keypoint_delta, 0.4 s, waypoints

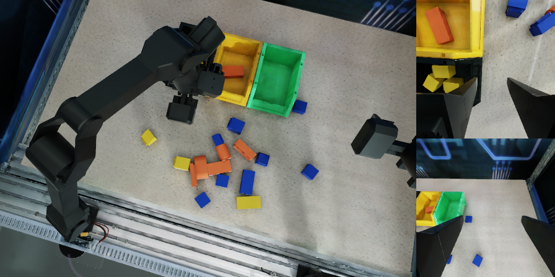R 344 461 118, 16 66 73, 97 2 -23, 86. L -42 651 254, 8 99 7, -21 9 -97, 45. Camera 750, 0 98 20, 100 0 0

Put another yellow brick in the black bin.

R500500500 L493539356483496477485507486
